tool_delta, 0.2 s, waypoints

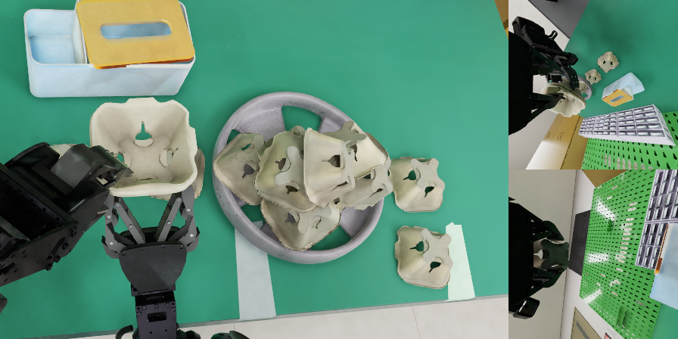R 95 625 303, -25 -56 79, -97 21 -16, 59. L 53 592 256, 49 71 50, 35 -69 63, 40. Camera 887, 30 85 43, 94 -33 0

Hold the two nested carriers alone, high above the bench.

R501501499500500500488 L499503503500500500460
